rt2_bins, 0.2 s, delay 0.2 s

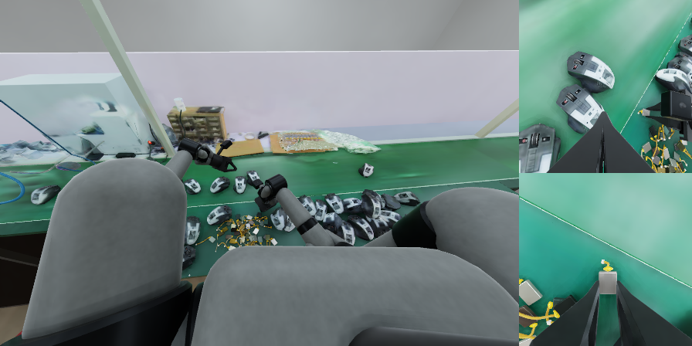R 446 37 11, 23 16 -96, 56 -83 0, 18. L 575 182 140, 25 -67 -70, -64 -65 40, 0. Base. Camera 64 61 637, 70 0 -72, 1 -100 1

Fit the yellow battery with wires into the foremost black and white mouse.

0 139 129 140 129 128 122 224 128 128 126 128 129 129 255 128 128 128
